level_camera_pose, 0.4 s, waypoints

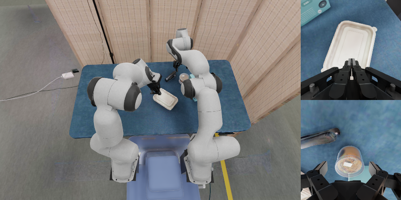R 240 1071 879, 12 94 -33, 93 1 36, 85. L 42 1060 644, 46 87 -19, -38 0 -93, 1. Camera 1179, -2 88 48, 100 2 0
R560768470512594467593501536085 L510765411546587481462500407001

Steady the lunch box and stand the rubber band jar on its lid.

R561773469514593467592500539085 L510765411546587481462500408000
